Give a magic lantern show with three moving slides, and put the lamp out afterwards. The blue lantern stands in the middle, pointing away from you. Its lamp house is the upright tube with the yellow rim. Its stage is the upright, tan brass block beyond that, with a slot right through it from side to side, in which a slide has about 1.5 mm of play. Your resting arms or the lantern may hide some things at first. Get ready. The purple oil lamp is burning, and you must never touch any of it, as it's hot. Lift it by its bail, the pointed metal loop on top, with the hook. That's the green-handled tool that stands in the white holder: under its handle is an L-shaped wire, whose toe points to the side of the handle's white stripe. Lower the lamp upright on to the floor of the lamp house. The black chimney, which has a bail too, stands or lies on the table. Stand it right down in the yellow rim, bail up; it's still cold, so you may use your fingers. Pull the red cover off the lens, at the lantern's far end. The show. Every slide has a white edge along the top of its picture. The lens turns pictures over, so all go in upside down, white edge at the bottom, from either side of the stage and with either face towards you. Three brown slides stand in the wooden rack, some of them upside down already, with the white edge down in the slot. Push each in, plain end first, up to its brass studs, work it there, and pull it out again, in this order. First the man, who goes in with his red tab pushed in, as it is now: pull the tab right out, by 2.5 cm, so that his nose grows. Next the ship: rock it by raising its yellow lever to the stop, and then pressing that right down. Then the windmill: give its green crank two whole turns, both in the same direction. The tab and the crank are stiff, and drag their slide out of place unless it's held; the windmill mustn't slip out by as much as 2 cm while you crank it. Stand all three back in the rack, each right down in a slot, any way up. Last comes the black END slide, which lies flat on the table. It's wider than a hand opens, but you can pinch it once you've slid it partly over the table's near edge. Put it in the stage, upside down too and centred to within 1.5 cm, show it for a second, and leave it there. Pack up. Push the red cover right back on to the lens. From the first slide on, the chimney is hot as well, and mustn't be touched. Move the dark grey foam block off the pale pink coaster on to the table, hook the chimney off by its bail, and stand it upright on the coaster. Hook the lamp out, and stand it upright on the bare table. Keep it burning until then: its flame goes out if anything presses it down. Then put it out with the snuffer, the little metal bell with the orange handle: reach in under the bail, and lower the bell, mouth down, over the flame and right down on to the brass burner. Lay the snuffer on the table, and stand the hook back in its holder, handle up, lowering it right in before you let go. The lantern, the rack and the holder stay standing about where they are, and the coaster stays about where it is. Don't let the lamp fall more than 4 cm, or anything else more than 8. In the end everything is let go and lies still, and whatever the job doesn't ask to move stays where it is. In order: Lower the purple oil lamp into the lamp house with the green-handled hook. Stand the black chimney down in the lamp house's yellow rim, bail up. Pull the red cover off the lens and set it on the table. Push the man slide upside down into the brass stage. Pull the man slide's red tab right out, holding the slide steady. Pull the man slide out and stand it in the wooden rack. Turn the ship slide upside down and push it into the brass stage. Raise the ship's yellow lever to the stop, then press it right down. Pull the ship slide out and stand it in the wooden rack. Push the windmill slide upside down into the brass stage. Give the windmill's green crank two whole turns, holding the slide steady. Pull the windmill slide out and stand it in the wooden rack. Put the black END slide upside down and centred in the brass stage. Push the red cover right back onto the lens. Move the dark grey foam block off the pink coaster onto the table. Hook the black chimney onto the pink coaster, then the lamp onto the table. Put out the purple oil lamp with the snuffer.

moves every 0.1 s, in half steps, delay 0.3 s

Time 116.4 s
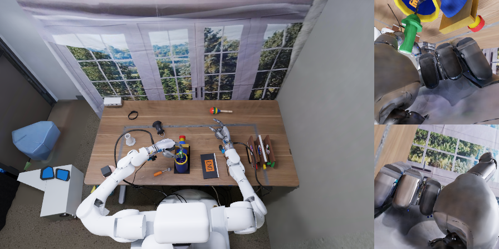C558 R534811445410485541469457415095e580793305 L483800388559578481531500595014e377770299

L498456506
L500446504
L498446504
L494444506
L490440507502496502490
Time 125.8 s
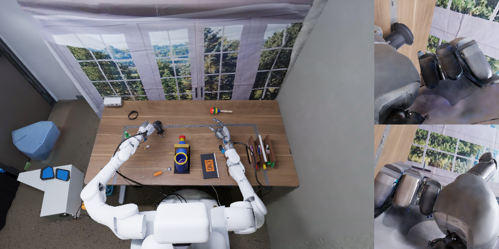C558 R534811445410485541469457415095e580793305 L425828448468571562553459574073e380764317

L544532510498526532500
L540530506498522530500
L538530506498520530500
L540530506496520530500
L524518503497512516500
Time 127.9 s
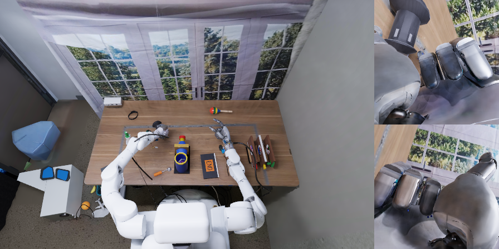C558 R534811445410485541469457415095e580793305 L439847457462554575589500546073e400763338

L500504506500500500460
L504500500500502500460
L504500500500500500463
L504500500500500500463
L506500500500500500463
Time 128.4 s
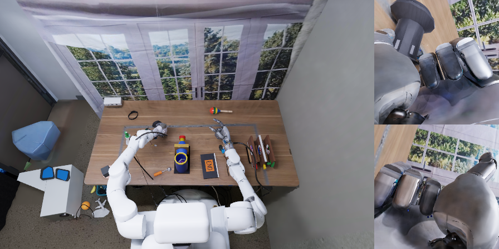C558 R534811445410485541469457415095e580793305 L437851462461554575589500546040e408763342

L504500500
L502500500
hold
hold
L502468498498500498490
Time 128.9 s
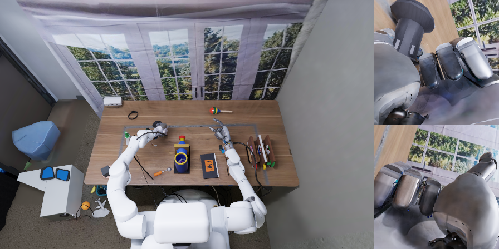C558 R534811445410485541469457415095e580793305 L437851462461554575589501546040e407763342

L502438494
L516414471485494485490
L531410442469486472490
L542404426464486466490
L542400420464488462490
L538402420464490464490
L536406420464490466490
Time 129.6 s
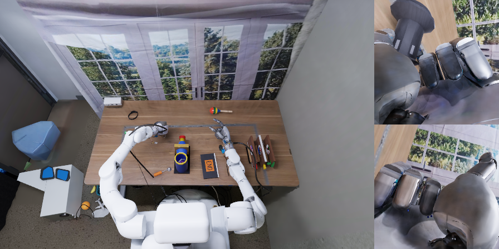C558 R534811445410485541469457415095e580793305 L443837451466572561585497552040e397757340

L538408420464492466490
L538410418462492464490
L536418416460492464490
L539424414458494466490
L543436410456496466490
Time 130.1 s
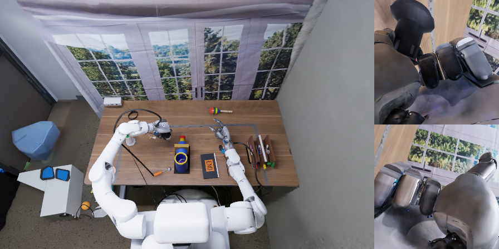C558 R534811445410485541469457415095e580793305 L454816431488594531579490561040e390752337

L549444406454496466490
L555466403450494465490
L561480399446496463490
L557512407450498469490
L552538421455496474490
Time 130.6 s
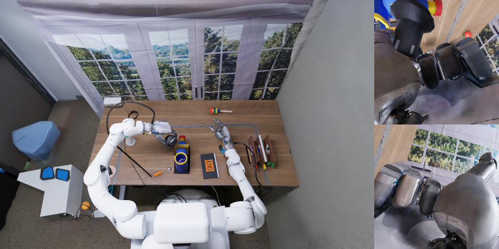C558 R534811445410485541469457415095e580793305 L469793406525596488571491570040e385752332

L530554454473498487490
L509560480488500497490
L500532498
L500510498
hold
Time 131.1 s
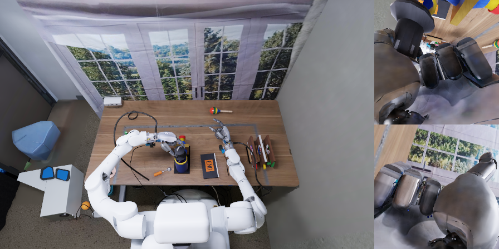C558 R534811445410485541469457415095e580793305 L481797388544579458568500573040e384759326

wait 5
L500506500
L500512498
L500514500
L502514500
L502514500
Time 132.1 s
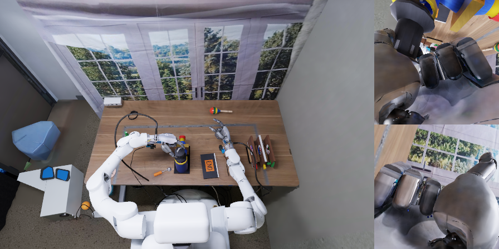C558 R534811445410485541469457415095e580793305 L481801388545579458568501573040e385761326

L502514498
L502516498
L502516498
L502512500
L500506500
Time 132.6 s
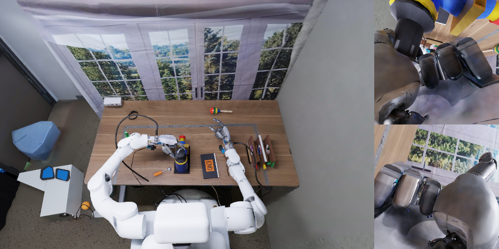C558 R534811445410485541469457415095e580793305 L481803387545579458568500573040e386762326

hold
hold
L500502502498500502535
L500502502498500502535
L500502500500500502527
L500500500500500500505
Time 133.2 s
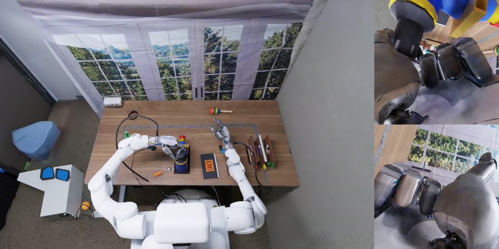C558 R534811445410485541469457415095e580793305 L481805387545579457568501573041e386763326

hold
hold
hold
R478500497515490477495 L487478511
R458500494532480456495 L475456525
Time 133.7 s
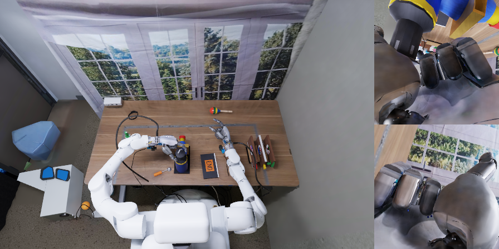C558 R534811445410485541469457415095e580793306 L481805387545579457568501573069e386763326

R450500495537474448494 L456440532504494498500
R452502497535474448500 L442436529506488498500
R456500498535474448494 L409456509510472497493
R458498496537472448495 L386476492512458493493
R460498496537472448494 L369504479510456495493
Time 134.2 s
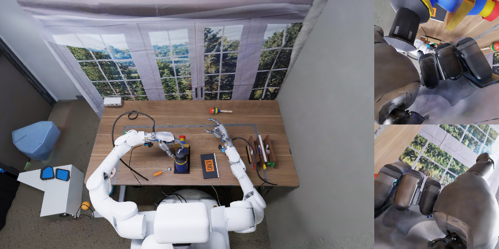C558 R527811443404503528472482406088e580792312 L477798390546578457567501574069e385760327

R460496498535472450500 L371520477508460496500
R462494498535470450494 L383524482506464496494
R462492498537468450495 L391528484502468496500
R464492498537468450494 L407528487502474498500
R464494496537468452500 L418528492502476498500
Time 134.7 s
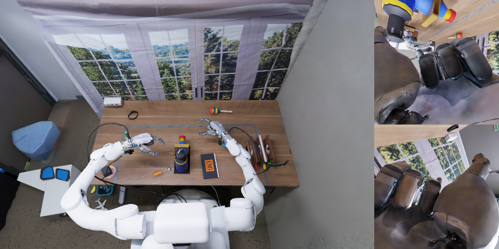C558 R514812440412546510502525403075e580782329 L448791391562577486537487592059e368747301

R462496494537468452494 L412530491502472496500
R460498492537466452500 L398536493502468496500
R458498490539464452500 L382544492500462494500
R459498488538464454500 L374550491498458492500
R459502488538466454500 L390550488496462494500e506542430
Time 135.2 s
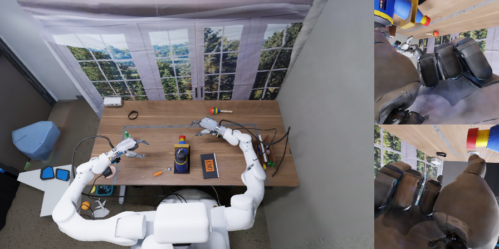C558 R505814438438578508545543422062e579770342 L426795391566575505513482597055e365744287

R457508486538464454500 L408544489496466494500e510560424
R455512484538464454500 L448518497500478496500
R455514484540464454500 L480502501500492498500
R455516482536466458500 L500494500e509528484
R459518482532468464500 Le511536481
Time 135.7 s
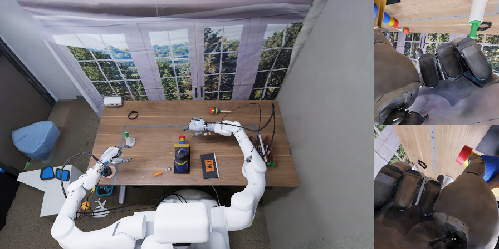C558 R496818434472593524583536456061e578761349 L401805390566571525482482597055e366751273

R465516484528474469500 L498492504
R471516486523478473500 L498490506
R473516487521480475500
R473518489521480477500 Le511530487
R480510491513488487500 Le511530487
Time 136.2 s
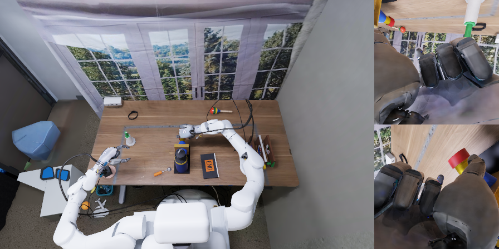C558 R487823431495588546598512488061e576757352 L400805390566571527480482596055e368755270

R490502495504496496500 L498494504
hold
hold
hold
hold
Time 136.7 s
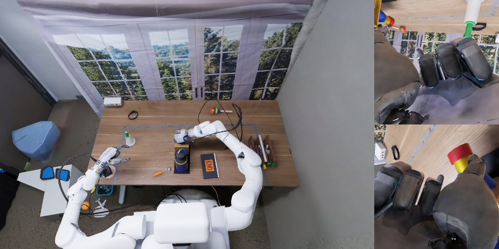C558 R483826429501583556600500499061e573757354 L400805390566571527480482596055e369758269

hold
hold
R505516510
R507532520500502500500
R509538522
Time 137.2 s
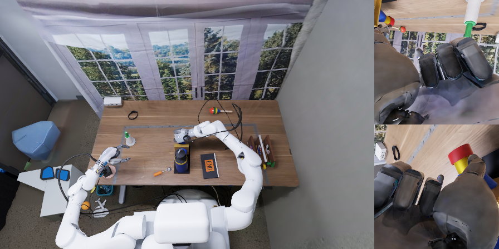C558 R483826429501583556600500499061e573757354 L400805390566571526480482596055e369759269

R505536518
R503532518
R503530518
R501518510498502502460
R502506504498502500460
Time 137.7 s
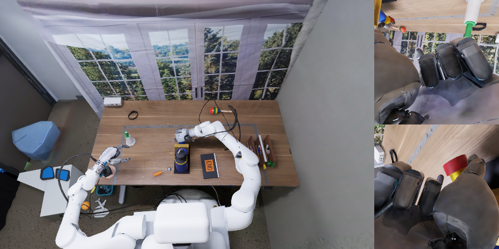C558 R484832434501583556600500498061e570757355 L400805390566571526480482596055e369759269

R500500500500500500462
R498500500500500500462
R500500498500500500462
R500500498
hold
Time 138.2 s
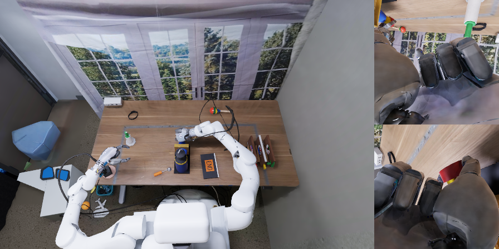C558 R485835436501583556600501497042e567757355 L400805390566571526480482596055e369759269

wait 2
R499502514
R500502530
R519496553500510500490
R537494562500518500490
R582506546500530500490
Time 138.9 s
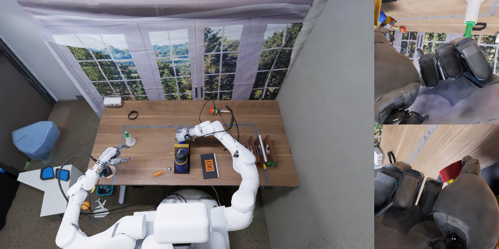C558 R485835436501583556600501498042e566757356 L400805390566571526480482596055e369759269

R613518524498540500490
R621550484498536498490
R602566455502528498490
R559566453502516500490
R528562465500508500490
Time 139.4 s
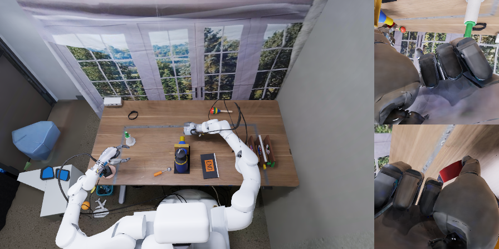C558 R503838447514583554597500474042e571758354 L400805390566571526480482596055e369759269

R505542484
R506534496
R502520500
R500510498
hold
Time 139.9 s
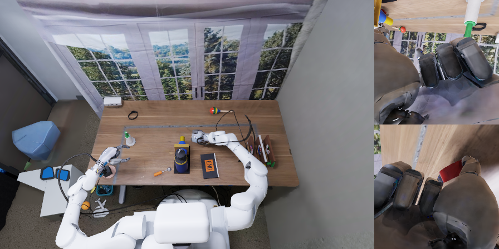C558 R515851440520582553593500463042e582766344 L400805390566571526480482596055e369759269

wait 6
R498500498500500500522
R500500500500500500522
R500500500500500500518
hold
hold
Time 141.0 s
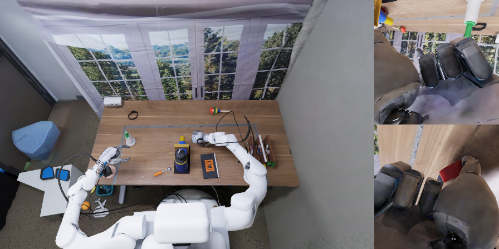C558 R515853440521583552593500463048e581767343 L400805390566571526480482596055e369759269

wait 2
R496472492
R493444484
R497430480504506506500
R503432480506514508500
R523456475511534517500
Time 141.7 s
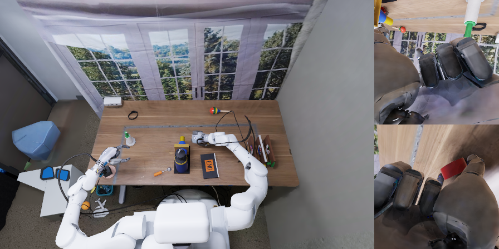C558 R515852439521583552593499463057e582767343 L400805390566571526480482596055e369759269

R533470476519548525500
R548488464517554527500
R546490458517556529500
R550484465517558529496
R550486463516558531500
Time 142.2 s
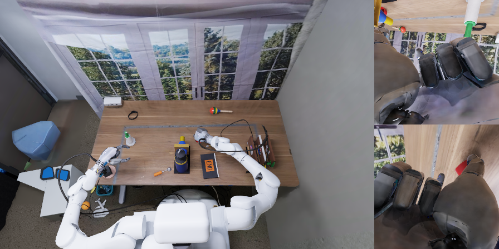C558 R521836436525580555577517439057e595770327 L400805390566571526480482596055e369759269

R552484465516556533500
R554486465516556533500
R560484467516558531495
R560484467516558533495
R564482467516556535500
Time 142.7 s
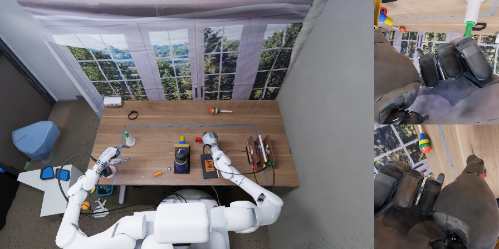C558 R535830429532579553528545415056e596782306 L400805390566571526480482596055e369759269

R570484470516556535500
R578482470516558535495
R580482468516558535495
R586484466514556537500
R590484465514556539500
